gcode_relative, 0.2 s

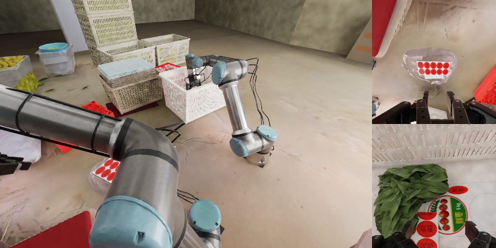R 684 -492 118, -26 4 -96, 28 96 -3, 87. L 436 626 450, 16 -55 -82, 96 28 0, 34. Camera -111 530 846, 51 -58 -64, -75 -66 1

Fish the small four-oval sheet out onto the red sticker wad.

T1 G91 G1 X0.1 Y0.3 Z0.6 A-0.2 B-0.1 C0.1 S87.3
T2 G91 G1 X0.0 Y0.0 Z0.0 A0.0 B0.0 C0.0 S33.9
